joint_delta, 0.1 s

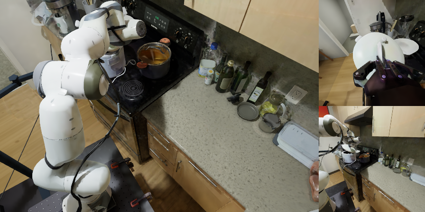R joints 49 27 -4 -90 77 128 88, 440 672 833, -21 87 -44, 97 13 -21, 17. Camera 131 -335 1528, 32 48 -82, 83 -56 0

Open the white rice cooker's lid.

R412529524510625376453483
